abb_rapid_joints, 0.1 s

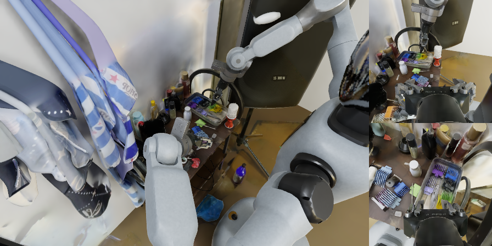R joints -119 -61 66 103 145 -36 24, 517 -155 133, 27 8 -96, 42 -91 5, 46. L joints 117 2 -79 -122 -65 29 47, 369 130 252, 19 -77 -61, -97 -25 2, 102. Camera 61 533 917, 45 -46 -77, -72 -69 0
T_ROB_R: MoveAbsJ [-118.9,-61.2,65.9,103.0,145.1,-35.7,23.9], vmax, fine, tool0;
T_ROB_R: g_MoveTo 46.3;
T_ROB_L: MoveAbsJ [116.9,1.9,-78.8,-121.7,-64.8,28.8,46.8], vmax, fine, tool0;
T_ROB_L: g_MoveTo 101.8;

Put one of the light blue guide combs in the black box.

T_ROB_R: g_MoveTo 46.4;
T_ROB_L: MoveAbsJ [103.0,12.8,-63.5,-122.1,-66.9,27.3,45.8], vmax, fine, tool0;
